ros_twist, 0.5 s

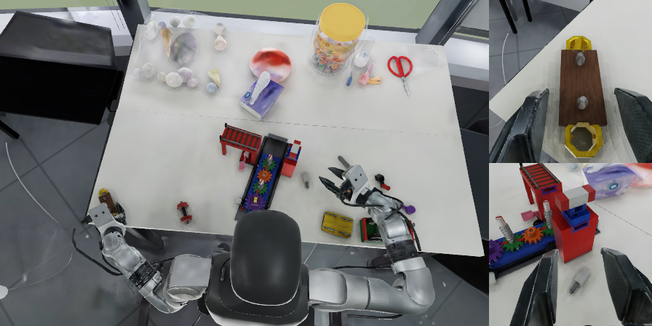R 298 -172 159, 61 70 -38, 75 -66 0, 33. L 178 448 25, 72 48 -50, 55 -83 0, 50. Camera -41 37 993, 39 2 -92, 9 -100 2

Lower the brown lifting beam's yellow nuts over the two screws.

right_twist: {linear: {x: 0.000, y: 0.000, z: 0.000}, angular: {x: 0.00, y: 0.00, z: 0.00}}
right_gripper: {position: 0.033}
left_twist: {linear: {x: 0.021, y: 0.012, z: -0.014}, angular: {x: 0.00, y: 0.00, z: 0.00}}
left_gripper: {position: 0.051}
